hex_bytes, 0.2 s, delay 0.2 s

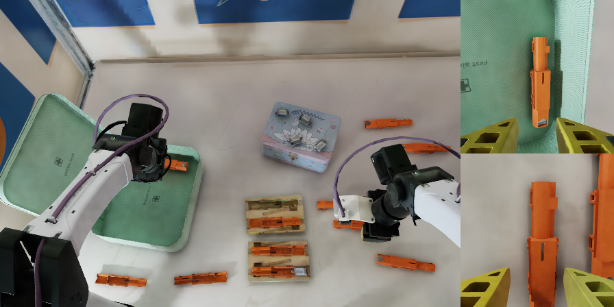R 231 827 228, -20 98 1, 8 1 100, 37. L -253 757 374, -12 92 38, 17 -35 92, 27. Camera 856, -8 89 46, 100 10 0

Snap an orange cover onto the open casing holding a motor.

8017FF7FA800800800988800800800800800800B7D
